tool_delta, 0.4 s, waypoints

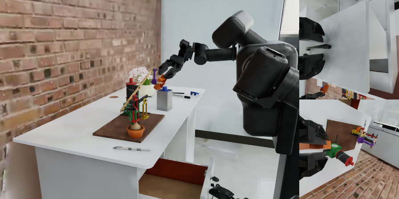R 75 227 1340, -60 43 -68, -79 -43 44, 19. L 236 602 786, -63 13 76, -9 -99 9, 29. Camera 423, 0 27 96, 100 0 0

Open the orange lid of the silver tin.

R492520503510500520501 L500498498501500500501
